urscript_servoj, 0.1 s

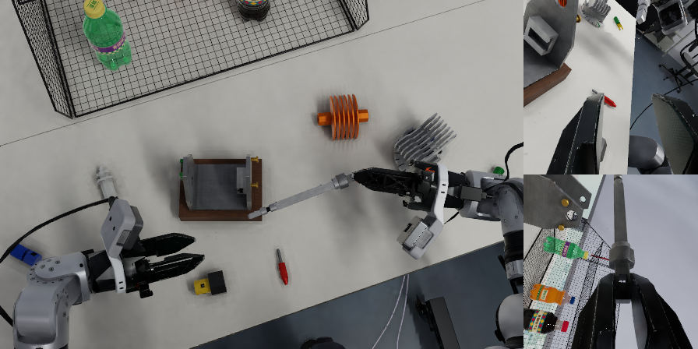R joints -46 -62 23 32 -86 -67 -62, 306 -142 173, 31 95 2, -34 9 94, 10. L joints -28 49 5 -7 -50 64 -65, 259 85 128, 13 -95 -27, -77 -27 58, 34. Camera 87 22 917, 31 -5 -95, -17 -99 0
servoj([-0.7993, -1.0898, 0.4071, 0.5500, -1.4936, -1.1649, -1.0889]) # right
rq_move(224) # right
servoj([-0.4925, 0.8618, 0.0786, -0.1235, -0.8715, 1.1241, -1.1369]) # left
rq_move(149) # left

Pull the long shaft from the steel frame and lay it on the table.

servoj([-0.9554, -1.0179, 0.5348, 0.4237, -1.7398, -1.0644, -1.2317]) # right
rq_move(255) # right
servoj([-0.6855, 0.8850, -0.1500, 0.0948, -0.8537, 1.1269, -1.4053]) # left
rq_move(173) # left
